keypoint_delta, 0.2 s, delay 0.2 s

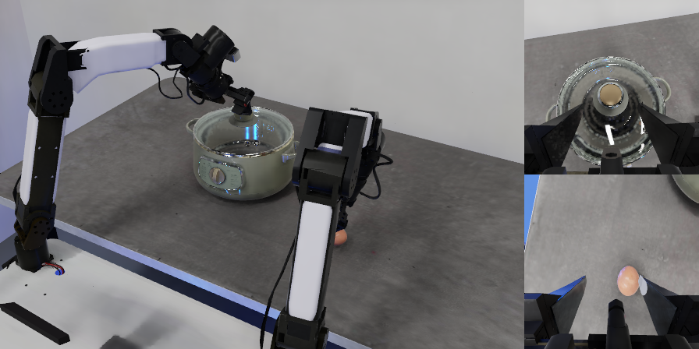R 134 767 987, -30 95 8, 29 1 96, 76. L -62 633 1246, 42 77 48, 76 0 -66, 80. Camera 842, 0 55 84, 100 0 0

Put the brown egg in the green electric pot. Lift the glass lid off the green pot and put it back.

R533514528502501503498501495 L509513511498498503505499497
